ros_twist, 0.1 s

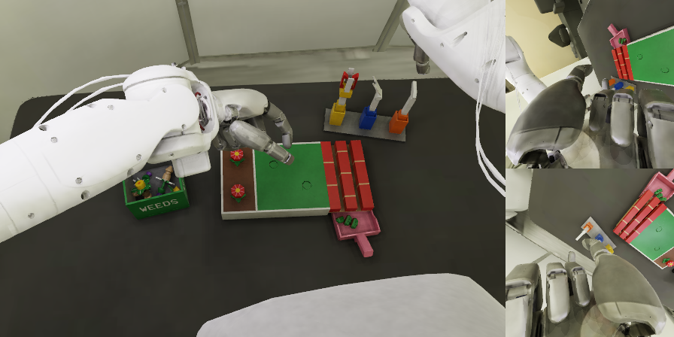R 656 -269 228, -12 -46 -88, -97 24 1, 27, tips -50 -72 197, -46 -106 197, -28 -73 100, -8 -77 94, 10 -85 84. L 465 8 244, -39 -63 -67, 88 -5 -47, 32, tips -51 72 195, -49 112 193, -28 77 99, -7 79 94, 11 86 83. Camera 174 71 766, 45 -2 -89, -4 -100 0

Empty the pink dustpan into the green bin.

right_twist: {linear: {x: 0.000, y: 0.000, z: 0.000}, angular: {x: 0.00, y: 0.00, z: 0.00}}
right_gripper: {position: 0.030}
right_thumb: {thumb_x: 0.000, thumb_y: 0.000, thumb_z: 0.000}
right_index: {index_x: 0.000, index_y: 0.000, index_z: 0.000}
right_middle: {middle_x: 0.000, middle_y: 0.000, middle_z: 0.000}
right_ring: {ring_x: 0.000, ring_y: 0.000, ring_z: 0.000}
right_little: {little_x: 0.000, little_y: 0.000, little_z: 0.000}
left_twist: {linear: {x: -0.005, y: -0.057, z: -0.125}, angular: {x: 0.26, y: -0.48, z: -0.40}}
left_gripper: {position: 0.035}
left_thumb: {thumb_x: 0.000, thumb_y: 0.000, thumb_z: 0.000}
left_index: {index_x: 0.000, index_y: 0.000, index_z: 0.000}
left_middle: {middle_x: 0.000, middle_y: 0.000, middle_z: 0.000}
left_ring: {ring_x: 0.000, ring_y: 0.000, ring_z: 0.000}
left_little: {little_x: 0.000, little_y: 0.000, little_z: 0.000}
